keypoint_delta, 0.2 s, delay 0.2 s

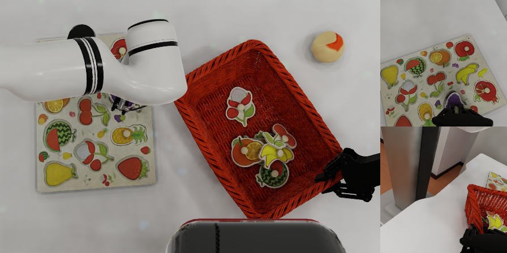R 214 771 34, -72 67 -19, -50 -31 81, 14. L -132 805 196, -22 97 6, 32 1 95, 12. Camera 851, -2 99 17, 100 2 0

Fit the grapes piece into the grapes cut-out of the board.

R500500500498498504502501497 L499514500493499489502499510
